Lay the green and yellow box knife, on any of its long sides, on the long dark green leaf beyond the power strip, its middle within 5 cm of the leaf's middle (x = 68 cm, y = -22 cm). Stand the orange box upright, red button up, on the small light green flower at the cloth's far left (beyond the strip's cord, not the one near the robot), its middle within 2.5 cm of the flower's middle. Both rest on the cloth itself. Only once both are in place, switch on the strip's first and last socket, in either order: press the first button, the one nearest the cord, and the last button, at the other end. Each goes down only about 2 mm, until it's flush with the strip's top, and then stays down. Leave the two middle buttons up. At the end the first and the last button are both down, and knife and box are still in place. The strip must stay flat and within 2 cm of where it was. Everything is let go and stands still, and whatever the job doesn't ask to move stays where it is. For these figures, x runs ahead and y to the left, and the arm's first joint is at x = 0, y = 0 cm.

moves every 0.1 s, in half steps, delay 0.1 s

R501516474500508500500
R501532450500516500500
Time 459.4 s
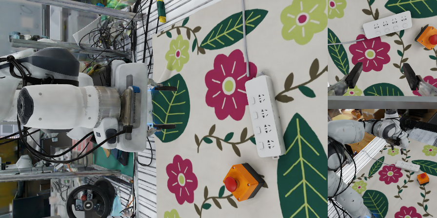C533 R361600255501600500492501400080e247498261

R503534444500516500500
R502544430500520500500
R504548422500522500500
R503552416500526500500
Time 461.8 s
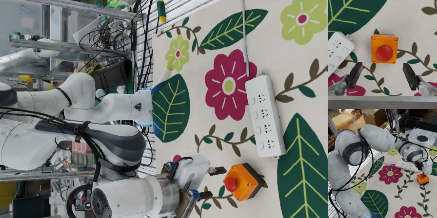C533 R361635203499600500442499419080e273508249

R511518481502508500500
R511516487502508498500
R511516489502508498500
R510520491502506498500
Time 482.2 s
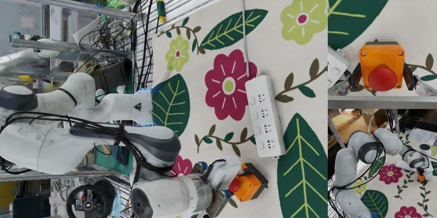C533 R366655202500600500437500422072e287518245

R486476505
R484478505
R484480505
R484480505
R484480505
R484480505
R484480505
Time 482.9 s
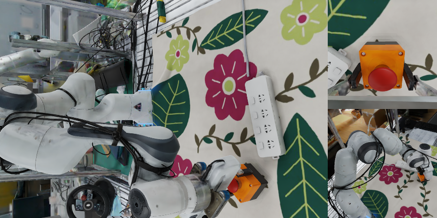C533 R367654202500600500437501422072e286517245

R484480503
R486484503
R486490501
R488496499
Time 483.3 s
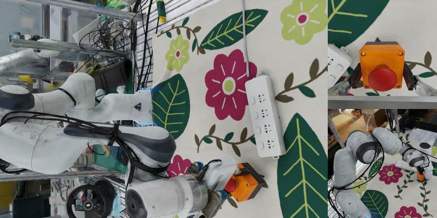C533 R366651203500600501437501422072e285516246

R488500499
R490502499
R490502497
R492500496
R492500496
R492500496
R492500496
R492500496
R492500498
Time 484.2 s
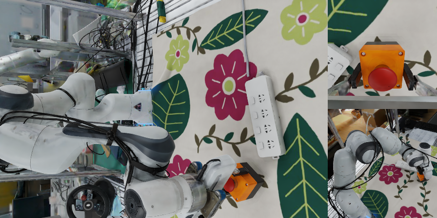C533 R365651203499600501438501422072e285516246

R496500500
hold
hold
hold
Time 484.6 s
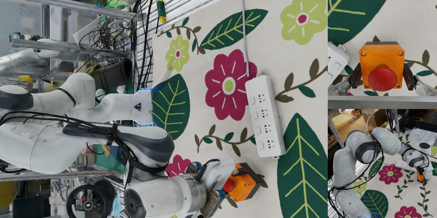C533 R365651203499600501438500421072e284515246

R502474504
R504448508
R512442529500498498490
R519444549500498498490
R526462573500492500490
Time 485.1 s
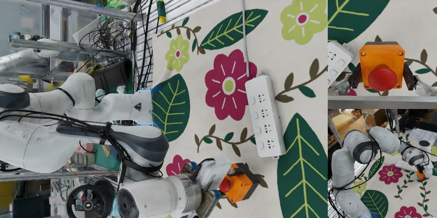C533 R366646204500600500439500420072e282514247

R531482588500484502490
R526496573500486502490
R528504575500486502490
R530506573500484500490
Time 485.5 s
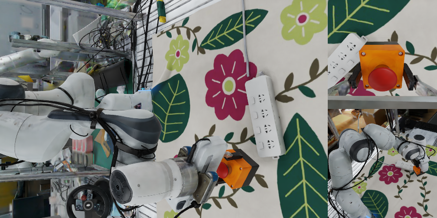C533 R370642215500600500446500416072e280512251

R534504580500480500490
R532504566500484500490
R536504570500482500490
R540502572500482500490
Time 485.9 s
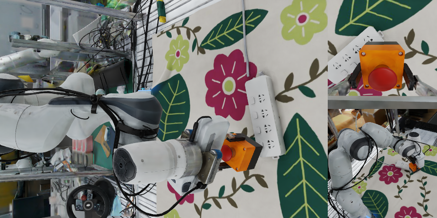C533 R373642226499600500455500411072e281512254

R548502580500478500490
R544502566500482500490
R546506570502482500490
R548508572502480500490
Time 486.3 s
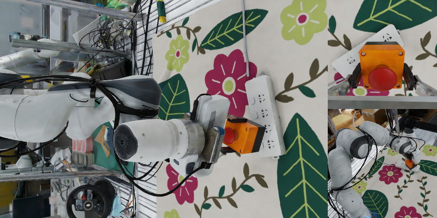C533 R377641238500600500464500407072e282512257

R552512579500476502490
R547514564500480502490
R552516569500480502490
R554516573502478502490
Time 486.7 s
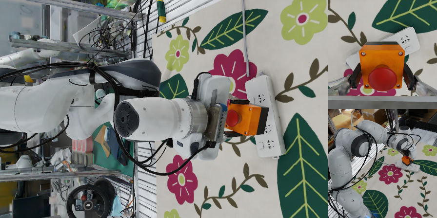C533 R381640248500600500473500404072e283512259

R556516581502476502490
R552516567502480502490
R552516571502478502490
R554516575500476502490
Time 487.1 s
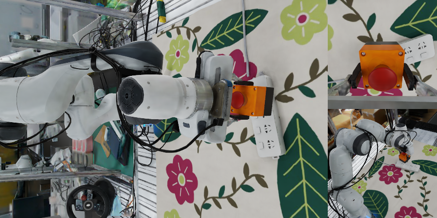C533 R386640259500600500484500401072e285514262

R557516583500474502490
R550518567502480502490
R550518571502480502490
R552520573502478502490
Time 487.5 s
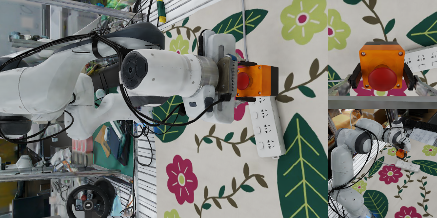C533 R390640270500600500495500400072e288517265

R554518577502478502490
R557518589502476502490
R559520595502474502490
R555520583502478502490
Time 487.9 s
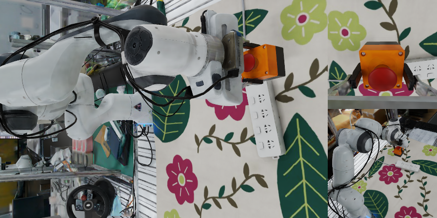C533 R395640281500600500506500400072e291520267

R557520585502478502490
R557522585502476502490
R550522567502480502490
R550524571502482502490
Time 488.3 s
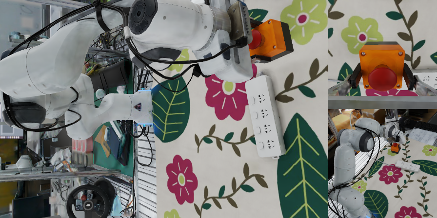C533 R400640292500600499517499402072e295524271

R550526573502484502490
R550538575502488502490
R548550576502492502490
R541566562
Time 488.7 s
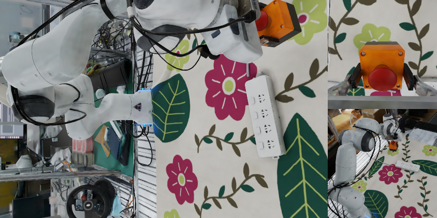C533 R404640302500600499524499403072e298529274

R537576548
R530580530
R525576519
R523558515
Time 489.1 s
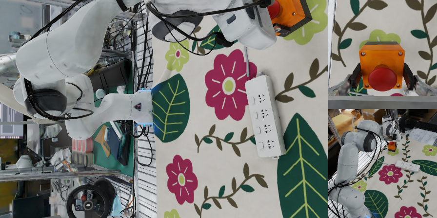C533 R406648307499600499527499404072e302535277

R523550513
R525544515504504498490
R523538515504504496490
R523540515504504496490
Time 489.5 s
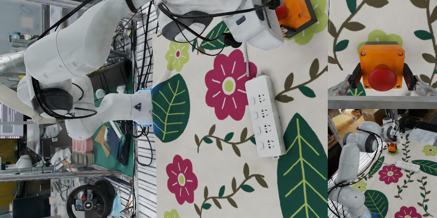C533 R406653307498600499527500404072e304538277

R521540513504504496490
R517536509504504496490
R510530505504504496490
R506526502502504496490
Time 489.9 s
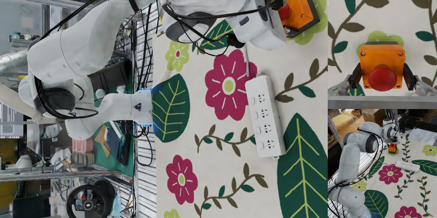C533 R407655307498600499527500404072e305539277

R502524500
R500524500502504498514
R500522502504504498509
R502520502504504498507
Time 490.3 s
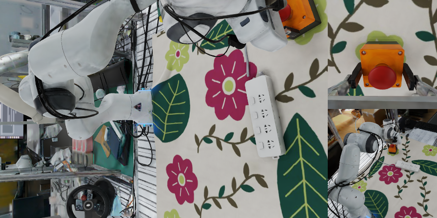C533 R406655307498600499527499404076e305539277

R502520504
R502520504
R500520506
R500520506
R500520506
R500520506
R500520506
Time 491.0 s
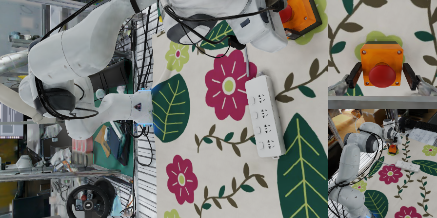C533 R407655307499600499527499404079e305539277

R500520506
R500516506
R502512506
R502510506
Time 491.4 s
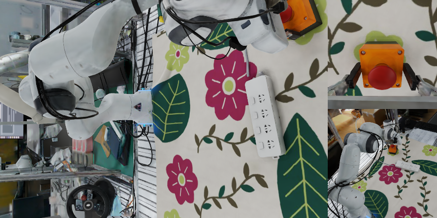C533 R406657306499600499526500404079e305539277

R504508506
R502508508
R502508508
R502508508
R502508508
R502508508
R502508506
R504506504
R504504502
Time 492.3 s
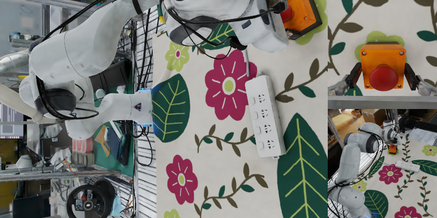C533 R406658307499600500526500403079e305540277

R504500502
R504500502
R504500502
R504500502
R504500502
R504500502
R504500502
R504500502
R504480502
R504462504
R502436504
R494414502
